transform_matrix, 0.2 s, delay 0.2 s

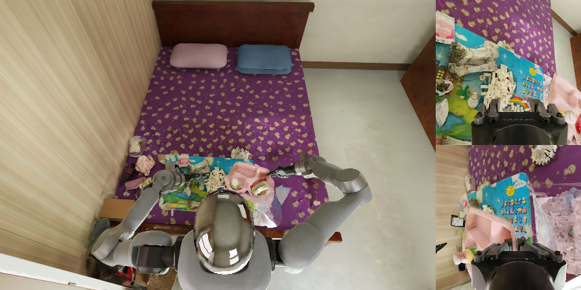R 517 -264 393, 15 73 -67, -11 -66 -74, 9. L 487 124 436, 44 -54 -72, 3 -79 61, 53. Camera -157 3 1712, 56 2 -83, 0 -100 -2
right matrix: 0.983 -0.105 0.149 0.517 -0.181 -0.663 0.726 -0.264 0.022 -0.741 -0.671 0.393; gripper: 0.009
left matrix: 0.897 0.030 0.441 0.487 0.290 -0.792 -0.537 0.124 0.333 0.610 -0.719 0.436; gripper: 0.053

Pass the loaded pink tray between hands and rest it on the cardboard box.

right matrix: 0.998 -0.019 0.055 0.534 -0.054 -0.673 0.737 -0.203 0.023 -0.739 -0.673 0.401; gripper: 0.000
left matrix: 0.962 -0.034 0.271 0.515 0.149 -0.767 -0.624 0.132 0.228 0.641 -0.733 0.439; gripper: 0.052
